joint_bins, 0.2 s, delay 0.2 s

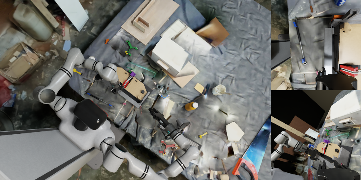R joints 9 58 -93 -69 -38 -91 146, 296 -241 239, 19 89 -41, 43 -45 -78, 34. L joints -75 -96 118 85 100 99 12, 269 18 106, -9 -14 -99, 100 1 -9, 27. Camera 179 -200 1321, 14 11 -98, 63 -78 0

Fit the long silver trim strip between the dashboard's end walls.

128 128 128 128 128 128 128 135 128 128 128 125 129 127 131 0
